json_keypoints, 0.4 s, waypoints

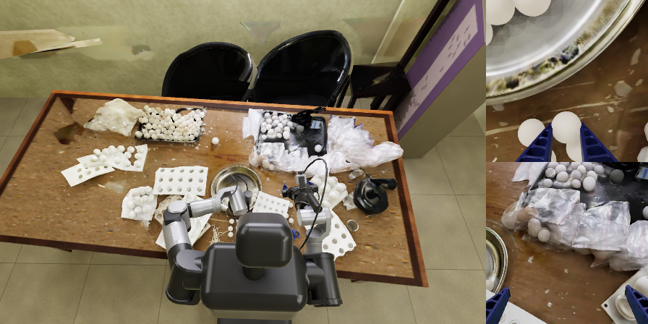R 442 -212 232, 82 13 -56, 17 -99 2, 103. L 314 73 32, 1 0 -100, -35 -94 0, 25. Camera -90 9 1426, 48 3 -88, 1 -100 -2
{"right": {"points": [343.6, -227.9, 299.5, 431.3, -151.5, 231.1, 452.0, -273.2, 233.1]}, "left": {"points": [313.0, 73.2, 151.9, 306.1, 52.1, 31.8, 321.6, 93.9, 31.9]}}

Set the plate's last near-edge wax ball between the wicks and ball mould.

{"left": {"points": [311.0, 73.2, 143.9, 305.1, 55.2, 23.8, 318.6, 90.7, 23.9]}}
